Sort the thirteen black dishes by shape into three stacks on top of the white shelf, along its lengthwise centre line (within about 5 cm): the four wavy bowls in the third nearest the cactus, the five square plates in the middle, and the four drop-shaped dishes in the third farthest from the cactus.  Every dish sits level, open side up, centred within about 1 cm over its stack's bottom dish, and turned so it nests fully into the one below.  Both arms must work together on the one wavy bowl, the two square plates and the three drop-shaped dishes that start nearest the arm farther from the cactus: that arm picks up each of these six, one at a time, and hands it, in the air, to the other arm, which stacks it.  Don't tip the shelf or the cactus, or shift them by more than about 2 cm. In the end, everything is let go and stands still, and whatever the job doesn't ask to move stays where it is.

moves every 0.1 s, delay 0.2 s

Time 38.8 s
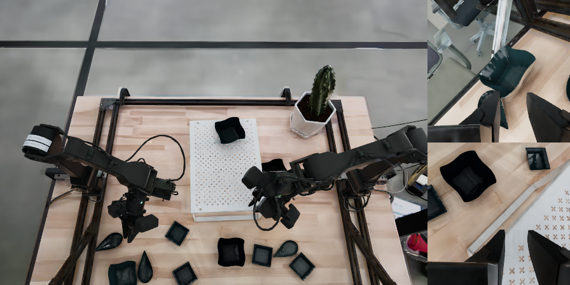C564 R526714299448583482429469563018 L431735279475551417430550552019

R500508488506487501500 L497505495504507498500
R500509489506487501500 L497504496503506498500
R500510489505488500500 L498504496503506498500
R500510489505489500500 L498504496503506498500
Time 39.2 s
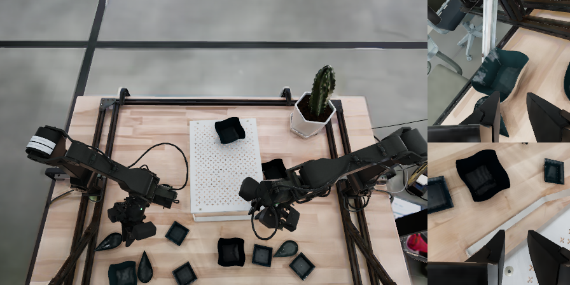C564 R526718294451585479418464546018 L430737277469555423439550561019

R500510489505489500500 L498504496503506498500
R500510489505490500500 L498503496502505498500
R501511490504491500500 L498503497502505499500
R500510491504491501500 L498503497502505499500
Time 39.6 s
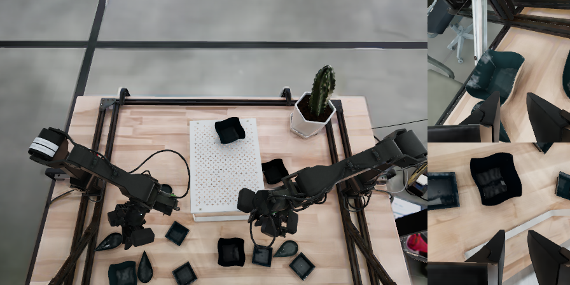C564 R526722290455586477412462530018 L429738276464559427445550567019

R500512490504491501500 L498503497502505499500
R500511491504492501500 L498503497502504499500
R500512492503493500500 L499503498502504498500
R500512492503493500500 L498503498502504498500
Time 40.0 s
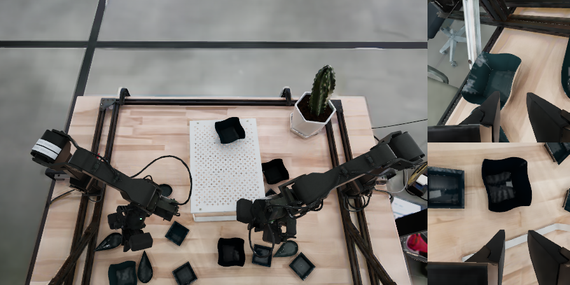C564 R526726286457587476410460516018 L429739274460561431451549572019

R500512492503493500500 L499502498502503499500
R500512492503494501500 L499502498502503499500
R500511493502495501500 L499502497502503499500
R500510494502496500500 L499502498502503499500
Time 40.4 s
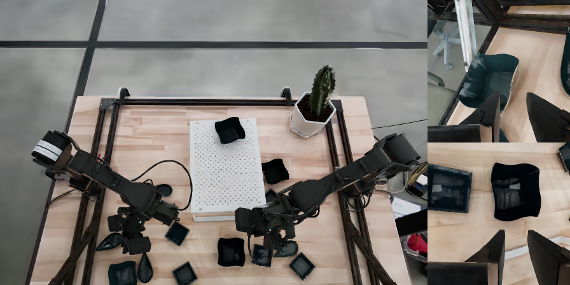C564 R526731282459588476409459506018 L428740274459564435455548575019

R500509495502497500500 L499502498501503499500
R500509496502497500500 L499503498501503499500
R500508496 L498502498502503499500
R501507496501498500500 L499502498502503499500
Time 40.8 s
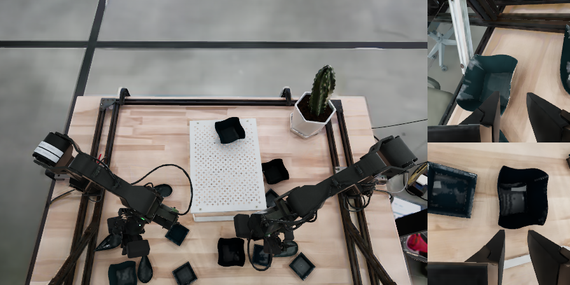C564 R526734280460588476409459501018 L428741273457565438459547578019

R500506496501498501500 L499502499501503499500
R500505497501498500500 L499502499
R500505498 L499502498502502499500
R500505497500498500500 L499502498502503499500
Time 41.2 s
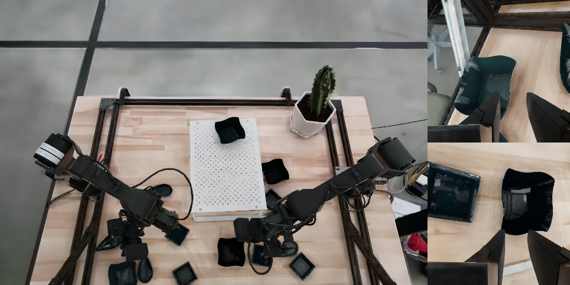C564 R526737279460588476409458498018 L427742272455567441463546580019

R500504497 L499502498502503499500
R500504498501499501500 L499502499501502500500
R500505498 L499502498502502500500
R500505498501499500500 L498502498502503499500
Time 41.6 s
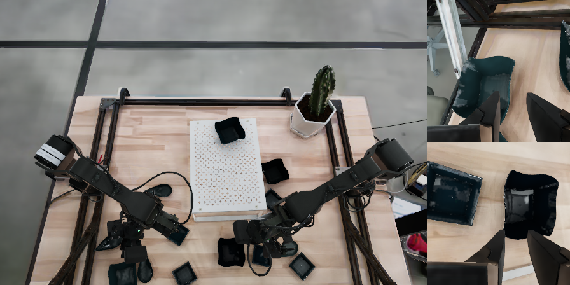C564 R526739278460588475409458496018 L427742271454569444467545583019

R500504498 L498502498502503499500
R500504498500499500500 L499502498501503499500
R500505498 L500502499501502499500
R500505498500498500500 L499502499502502499500
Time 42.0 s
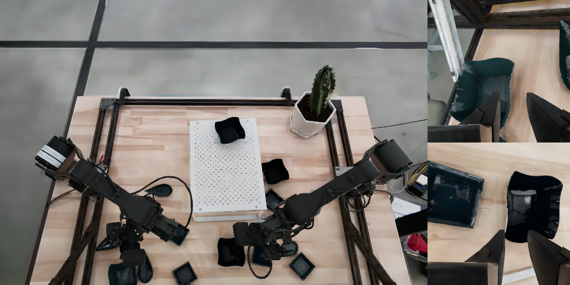C564 R526740277460589476409458495018 L426743270453571447470544585019

R501505498 L499502498502503499500
R501505498 L499502498501503499500
R500502499
hold
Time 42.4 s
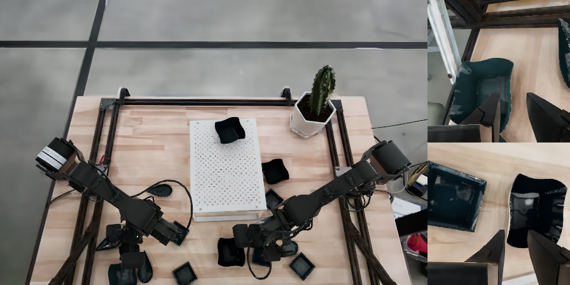C564 R526742276461589475410458493018 L426744270452572450474543587019

hold
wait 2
R499504498 L499505499
R497508496 L498508497
R495511496501499501500 L498510495
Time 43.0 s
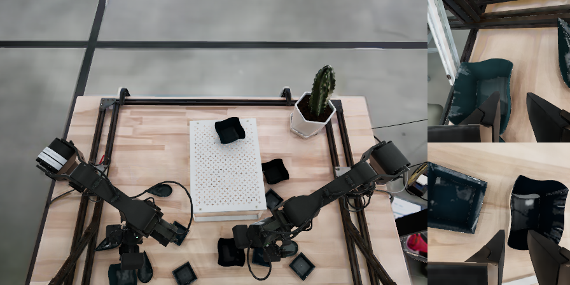C564 R526743276461589475410458492018 L426744270452572451475543587019

R495511496 L498510495
R495511497 L497510494
R496511497 L496509494
R495511497 L495508494
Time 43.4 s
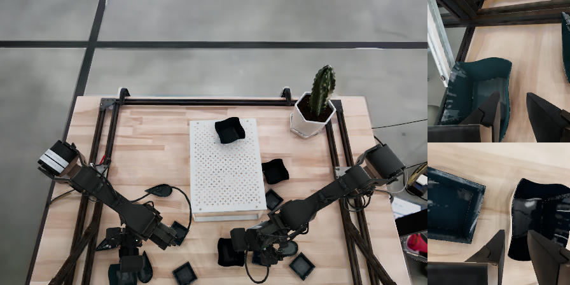C564 R524747274460588476410457492018 L425748268452573451475542587019

R495510496 L495507495
R496508497 L496506496
R497508498 L497505496
R498504499500500500482 L498503498500500499481
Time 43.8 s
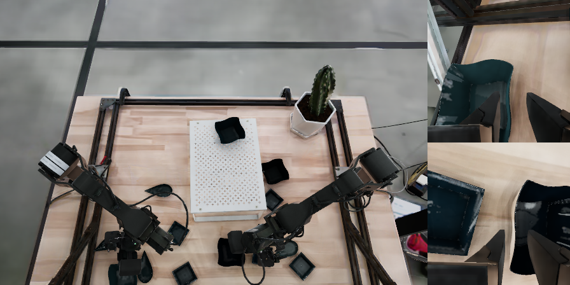C564 R522751273460589476410457492018 L423751266452573451475542587019

R500502500500500500482 L499501499500500499481
R500500500500500500493 L500500500500500500492
hold
hold
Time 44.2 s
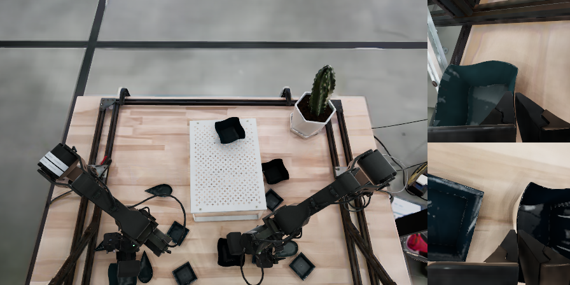C564 R522752273460588475410457491000 L422752265452573451476543587000

hold
R501495500 L501495501
R502489501 L502490502
R503487502 L502487503
R502486502 L503487503500499499500
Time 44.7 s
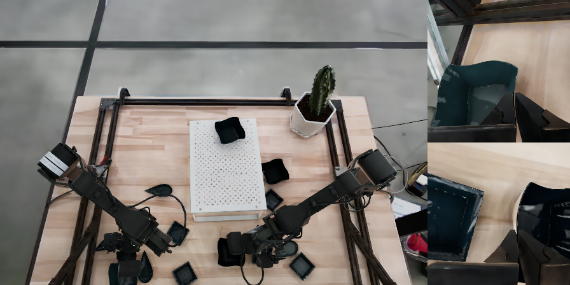C564 R522751273460589476410457491000 L423751266452573451475543587000

R502486502 L504487504500496497500
R502486502501499501500 L505489505499493495500
R503487501 L506490507499493495500
R502487502501499502500 L507491508499493496500
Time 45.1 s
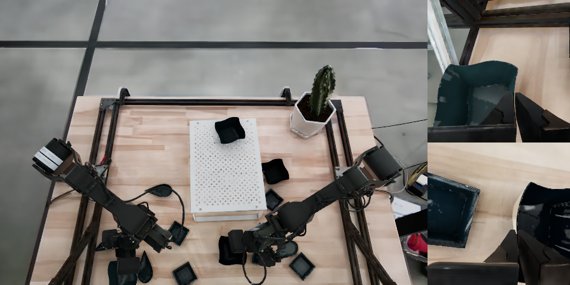C564 R523746273460589476410457492000 L424746267456574449474543586000

R502486502 L507491508499494497500
R503486502 L507491508499494498500
R503486502501500501500 L507491508499495498500
R502486503 L506492508499495498500
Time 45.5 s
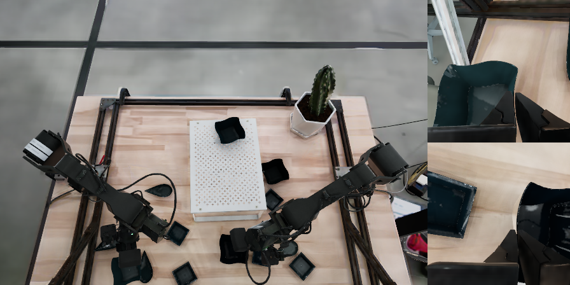C564 R524740274459588476411456490000 L427742270465575445468546583000

R501486503501500502500 L506493509499495498500
R501486503 L507492509499495499500
R501492502 L504495506500497500500
R501497501 L502498502
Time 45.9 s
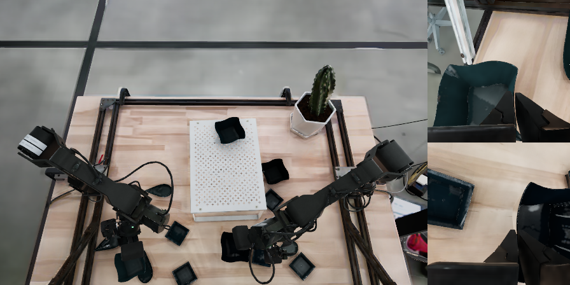C564 R524735275457588477412454490000 L429739273471575441464548580000

hold
hold
hold
hold
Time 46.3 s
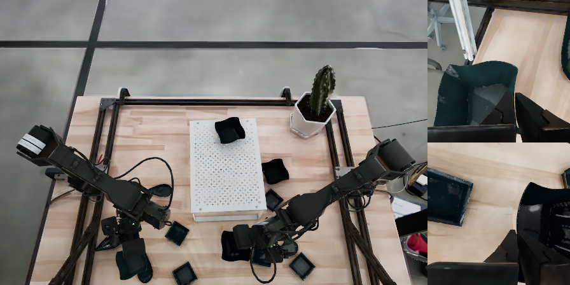C564 R525733276457587477412454490000 L430738274472575441462548579000

R500495502500499501500 L502498503500499499500
R500489504 L505495506
R499486506 L506494507500498500500
R499486506501500501500 L506494507
R500486506 L506494507499498499500
R499487506 L506494507
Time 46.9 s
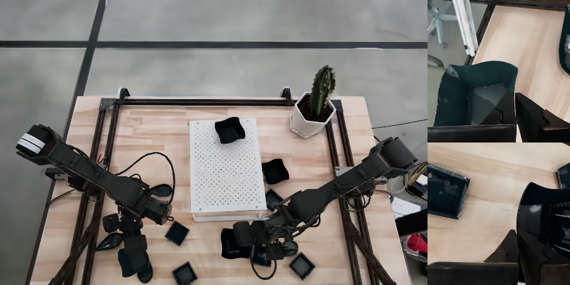C564 R524729277456587477412453489000 L432737276474576440461548578000

R499487506500499501500 L506495507500499499500
R499486507 L506494507500498499500
R499486507500500501500 L506494507
R499487507 L506494507499498500500
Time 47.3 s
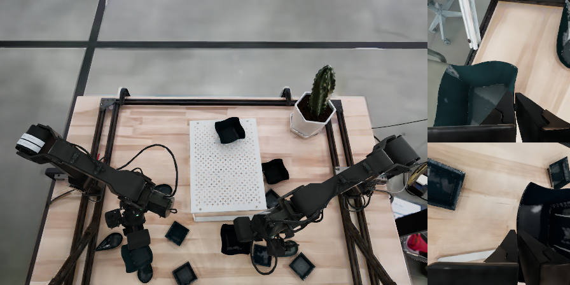C564 R524724280455587478413452488000 L434734279476576439460550577000

R499488507500501501500 L506494507
R499488508 L506495507499498499500
R499487508500501501500 L505495507500498499500
R499488508500502501500 L505494507500497499500
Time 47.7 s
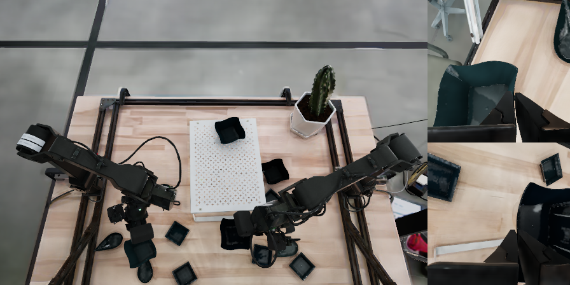C564 R523719283454586478413451489001 L437732282478575438458550576000

R499488509 L505494507
R499489510500502501500 L506494507499498500500
R499489510499502501500 L506494507499497500500
R499490510499502501500 L506495507499497500500
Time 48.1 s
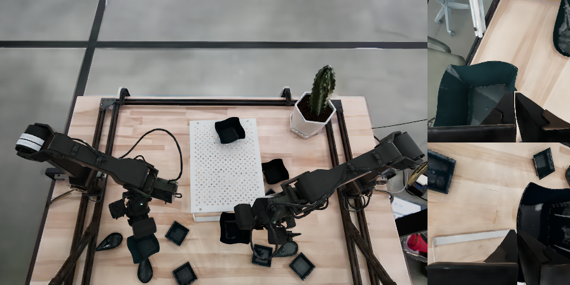C564 R523714286453586479414450491001 L439730284481575437456551574000

R498490510500503501500 L506495507499497500500
R499491510500503501500 L506494507500497500500
R499490511500503501500 L506494507500497500500
R498491512500504501500 L506495507499497500500
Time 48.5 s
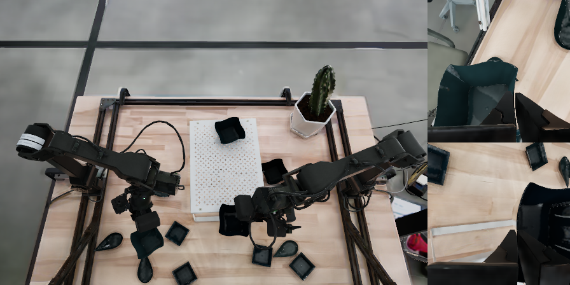C564 R522710290451585480414449494001 L442727287484575435454552572000

R498491512499504501500 L506495507499497500500
R498492512499504500500 L506495507499497500500
R498493513500505500500 L506494507499496500500
R499493513500505501500 L506495507499496500500
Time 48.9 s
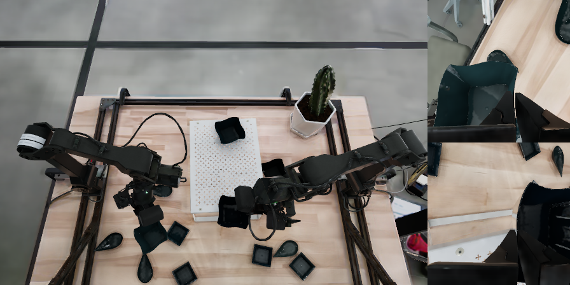C564 R521707295449584483415448499001 L444725290487574434451552569000

R499494513499505501500 L506494507500496500500
R498494514499505501500 L506494507500497499500
R498494514499505500500 L506494507499496500500
R498494514499506500500 L506495507499496500500
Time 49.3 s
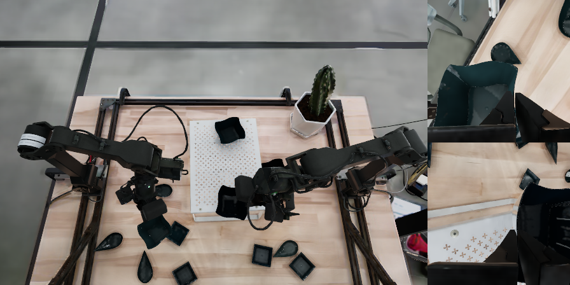C564 R521704300447583486415447505001 L447723293491574433448553566000

R498496514499506500500 L506494507499496500500
R498496514500506500500 L506494507499496500500
R498496514500506500500 L506495507499495500500
R498496514499506501500 L506495507499495500500
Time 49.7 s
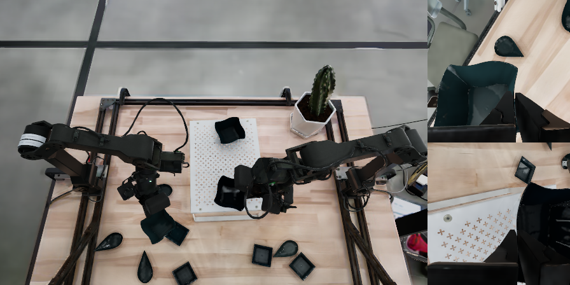C564 R520702306446583489416447512001 L450721296495573432444554563000

R498497514499507501500 L506495507499495501500
R499498515499507500500 L506494507499495500500
R499498514499507500500 L506495507499495500500
R498498515499507500500 L506495507499495500500
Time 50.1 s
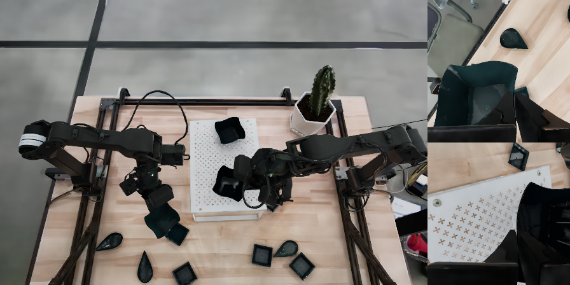C564 R519701312444583493418446520001 L452719299499573431440555558000

R498498514499506500500 L507494507499494500500
R498498515499507500500 L507495507499494501500
R498499514499507500500 L507494507499494500500
R498499515499507500500 L507495508498494500500
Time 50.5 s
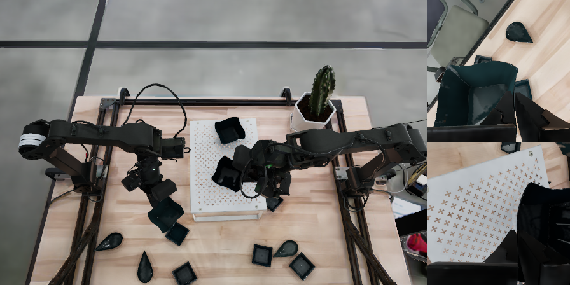C564 R519700318444583497420447528001 L455716301504572431436555553000

R498499515499507499500 L506495507498494500500
R498499515499508499500 L506495507499493501500
R498500514499508500500 L507495507499493501500
R498500514499507500500 L507495507499493500500
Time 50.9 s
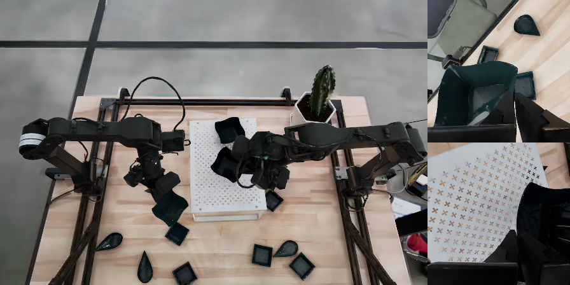C564 R518699324444583502423447536001 L457715304510571430431556546000

R498500515499507500500 L507495508498493500500
R498500515499508499500 L507494508498493501500
R499500515499508499500 L507495507498492501500
R498500515499508500500 L507495507499492501500
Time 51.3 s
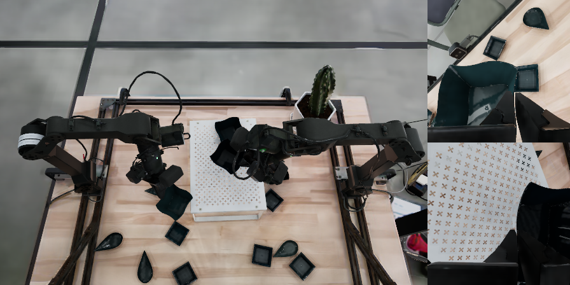C564 R517699329444583506427448545001 L460713307516570430426556538000

R498501515499508499500 L507496507499492501500
R498501515499508499500 L507495507498492501500
R498501515499508499500 L507495508498492501500
R498502515499508499500 L508496508498492501500
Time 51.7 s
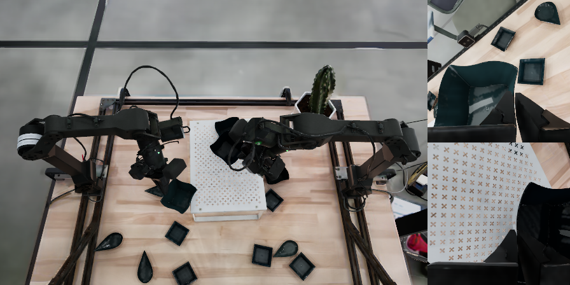C564 R516699335446584512432449553001 L463711310523569431422555529000

R498501515499508500500 L508495508498491500500
R499502515499508499500 L508496508499491501500
R499502514498509499500 L507496508499491501500
R499502514498509499500 L507496507498491501500
